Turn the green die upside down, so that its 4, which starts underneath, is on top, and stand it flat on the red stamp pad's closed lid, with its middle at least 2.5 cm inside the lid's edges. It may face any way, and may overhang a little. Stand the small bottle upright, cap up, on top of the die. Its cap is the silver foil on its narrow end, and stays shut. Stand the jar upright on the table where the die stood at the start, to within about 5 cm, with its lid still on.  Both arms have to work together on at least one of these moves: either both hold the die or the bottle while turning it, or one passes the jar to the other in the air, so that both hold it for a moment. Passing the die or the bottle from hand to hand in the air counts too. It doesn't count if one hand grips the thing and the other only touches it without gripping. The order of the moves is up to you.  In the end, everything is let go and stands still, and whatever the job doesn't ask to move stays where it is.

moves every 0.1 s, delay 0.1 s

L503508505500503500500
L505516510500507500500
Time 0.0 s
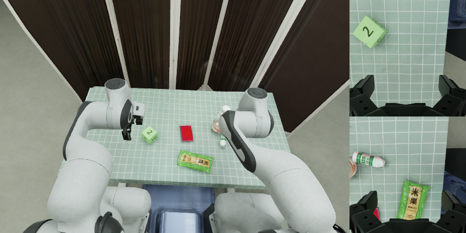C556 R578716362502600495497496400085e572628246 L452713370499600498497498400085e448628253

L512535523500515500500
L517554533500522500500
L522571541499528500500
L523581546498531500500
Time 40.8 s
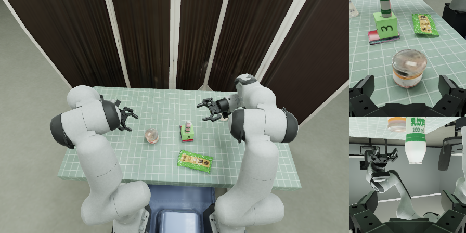C556 R541727408405513471530500405084e578644338 L448754406583550475471499404085e430642339

R499498499
R499498500
hold
hold
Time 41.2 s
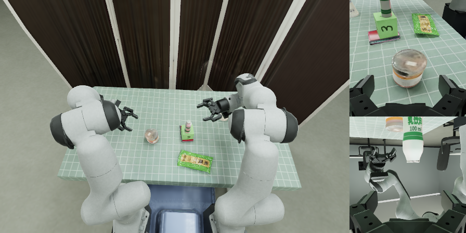C556 R541727407406514470530499405084e578643338 L448754406583550475471499404085e430642339

hold
hold
hold
hold
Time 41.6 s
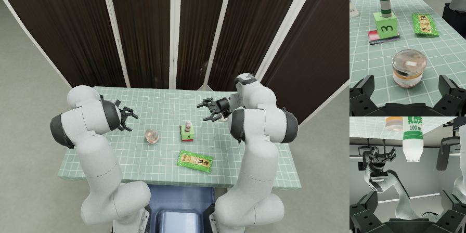C556 R541726407406514470530500405084e578643338 L448754406583550475471499404085e430642339

hold
hold
hold
hold
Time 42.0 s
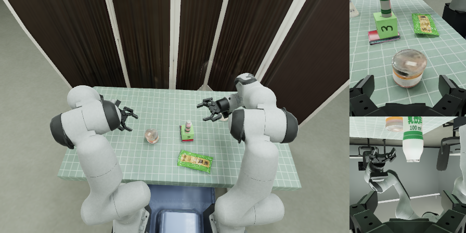C556 R541726407406514470530500405084e578643338 L448754406583550475471499404085e430642339

hold
hold
hold
hold
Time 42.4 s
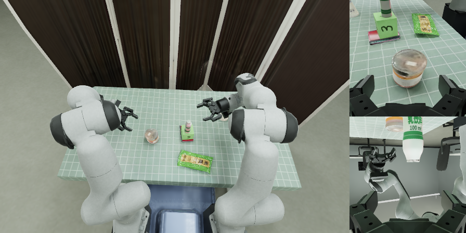C556 R541726407406514470530500405084e578643338 L448754406583550475471499404085e430642339

done
